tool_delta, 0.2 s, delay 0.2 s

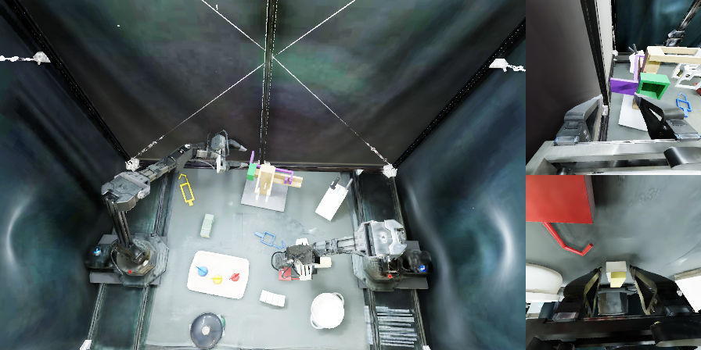R 241 1209 202, 49 87 2, -2 0 100, 50. L -44 1044 587, 96 26 6, 6 0 -100, 62. Camera 1227, 3 90 44, 100 -3 0

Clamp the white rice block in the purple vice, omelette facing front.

R498500505500498499495 L500500500500500500495
